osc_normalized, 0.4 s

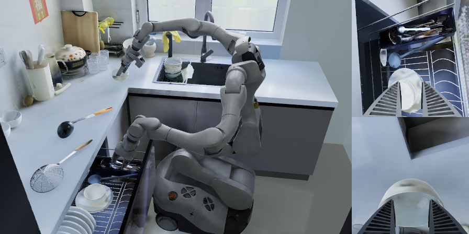R 650 -252 96, 53 -6 -84, 15 99 2, 68. L 380 436 -53, 44 -9 -89, -90 -2 -44, 41. Base. Camera -248 1573 1109, 22 -79 -56, -96 -27 0

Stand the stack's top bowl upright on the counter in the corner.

[0.006, -0.007, 0.009, 0.000, -0.005, -0.003, -0.46, 0.000, 0.000, 0.000, 0.000, 0.000, 0.000, 0.29, 0.000, 0.000, 0.000]
